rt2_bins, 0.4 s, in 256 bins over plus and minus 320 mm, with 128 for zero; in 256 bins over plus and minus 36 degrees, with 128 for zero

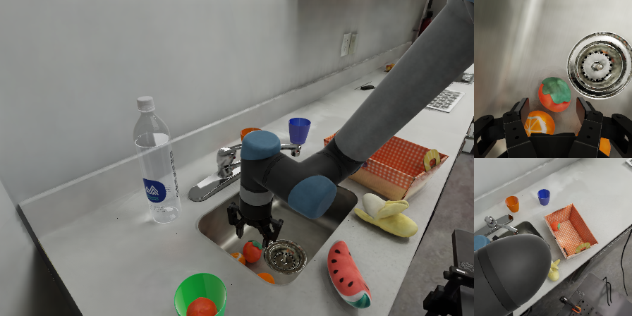R 564 69 -72, 10 -6 -99, -95 -30 -7, 59. Camera 250 454 457, 59 -62 -51, -73 -68 -1

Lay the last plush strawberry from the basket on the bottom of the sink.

0 128 128 128 128 128 128 77
